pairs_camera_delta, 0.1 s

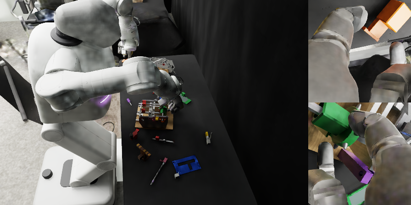R 61 34 1265, -49 56 66, -87 -39 -32, 31, tips -47 -75 198, -44 -114 198, -24 -78 97, -5 -82 91, 16 -87 80. L -209 -331 1696, -18 74 65, -61 -60 52, 39, tips -48 71 198, -47 120 198, -25 77 99, -5 79 94, 14 83 85. Camera 1058, 0 -69 -73

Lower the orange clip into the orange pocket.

R: position x=+0 y=+0 z=+0 grip=+3 thumb thumb_x=+0 thumb_y=-1 thumb_z=+0 index index_x=+0 index_y=+1 index_z=+0 | L: position x=-1 y=-2 z=+7 rotation rx=+0.5 ry=+0.0 rz=+0.7 grip=-1
